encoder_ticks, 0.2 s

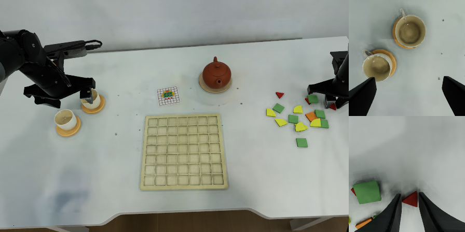R joints -4 127 -91 -7 54 -6, 421 -426 14, 0 -10 -99, -13 -99 10, 23. L joints 8 108 -83 -2 59 -8, 411 288 120, 17 -2 -99, 6 -100 3, 83. Camera 20 -2 630, 54 4 -84, -3 -100 -7
2002,3493,1017,1974,2663,1982,23,2142,3281,1106,2020,2715,1955,83

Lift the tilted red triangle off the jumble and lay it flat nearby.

2002,3489,1018,1975,2668,1981,35,2142,3281,1106,2020,2715,1955,84
